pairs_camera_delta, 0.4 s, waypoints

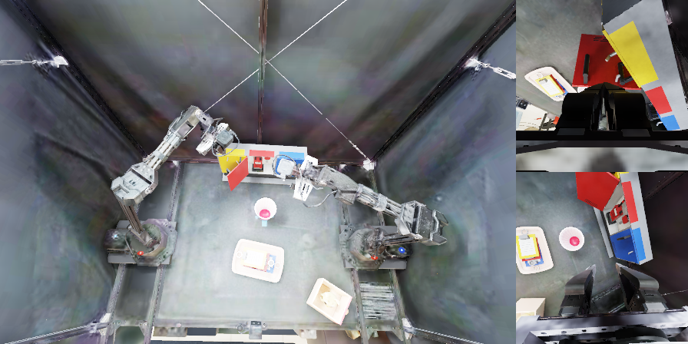R 138 29 894, -26 10 96, 33 -93 18, 40. L -142 -76 966, 35 62 70, 59 -73 35, 0. Camera 1139, 1 -44 -90

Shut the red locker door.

R: position x=+0 y=+0 z=+0 rotation rx=+0.0 ry=-0.1 rz=+0.0 grip=-1 | L: position x=+13 y=+19 z=+23 rotation rx=-1.0 ry=+1.8 rz=+2.0
